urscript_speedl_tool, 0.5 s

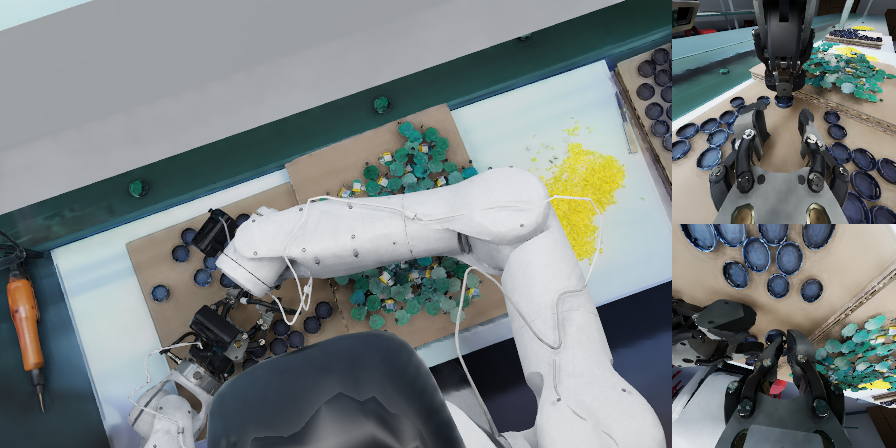R -90 1258 120, 1 100 0, 58 -1 81, 4. L -118 1269 84, 58 9 81, 81 0 -58, 42. Camera 1296, 0 99 15, 100 0 0

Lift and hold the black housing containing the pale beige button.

speedl(in_tool([0.000, 0.000, 0.000, 0.00, 0.00, 0.00]), a=5) # right
rq_move(255) # right
speedl(in_tool([0.000, 0.001, 0.030, 0.00, 0.00, 0.00]), a=5) # left
rq_move(167) # left
